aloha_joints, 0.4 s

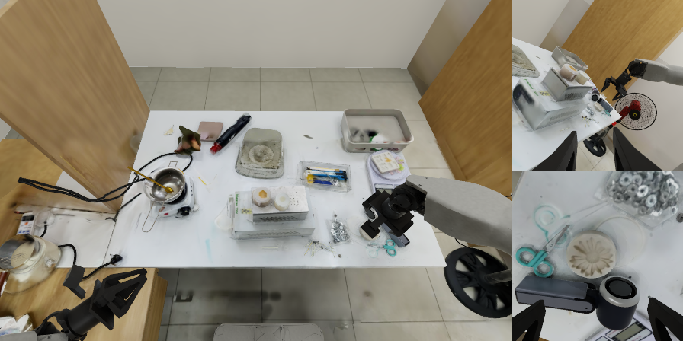R joints -40 -64 77 101 31 -6 63, 451 -332 105, 5 -5 -100, 80 60 1, 85. L joints -42 87 -29 -110 103 -42 55, 262 315 250, 60 -80 7, -64 -42 64, 29. Torso joints -158. Base. Head 0 58. Camera 160 59 856, 53 0 -85, -1 -100 0
[-0.731, 1.521, -0.502, -1.916, 1.790, -0.730, 0.968, 0.32, -0.704, -1.118, 1.349, 1.763, 0.534, -0.106, 1.093, 0.94, -0.158, 0.000, 0.000, 0.000, 0.000, 1.010]

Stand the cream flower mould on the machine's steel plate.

[-0.731, 1.521, -0.502, -1.916, 1.790, -0.730, 0.968, 0.33, -0.694, -1.113, 1.356, 1.739, 0.547, -0.104, 1.066, 0.96, -0.158, 0.000, 0.000, 0.000, 0.000, 1.009]
